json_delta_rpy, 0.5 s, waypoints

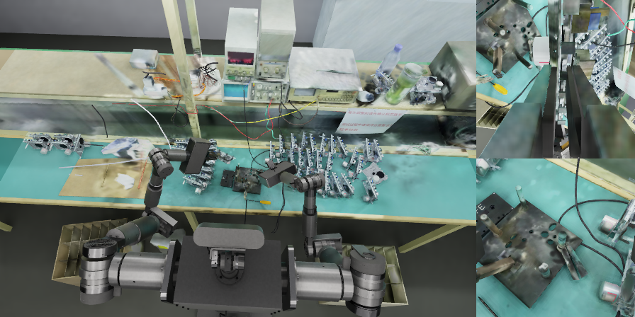R 526 -125 198, 61 40 -69, 55 -83 0, 80. L 522 113 286, 40 -63 -66, 63 -33 70, 5. Camera -120 -31 1351, 51 3 -86, 6 -100 0

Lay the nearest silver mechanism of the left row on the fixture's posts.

{"right": {"position": {"x": 1.2, "y": 1.0, "z": 3.1}, "rotation": {"roll": 0.1, "pitch": 0.1, "yaw": -0.1}}, "left": {"position": {"x": 63.3, "y": -51.6, "z": -95.4}, "rotation": {"roll": -10.5, "pitch": -12.1, "yaw": 11.5}, "grip": 0.00}}
